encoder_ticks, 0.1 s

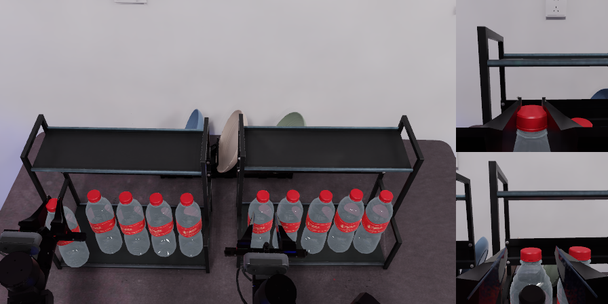R joints 42 106 43 83 42 -14, 405 -93 250, 97 -2 24, -1 -100 -1, 48. L joints 14 84 34 62 15 -3, 424 366 276, 98 -3 20, -3 -100 0, 22. Camera -129 -7 1030, 68 0 -73, 0 -100 1
2522,3252,2542,2994,2527,1891,48,2209,3005,2435,2753,2217,2017,22

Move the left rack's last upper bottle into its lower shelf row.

2522,3252,2542,2994,2527,1891,48,2200,3136,2501,2835,2205,2022,9
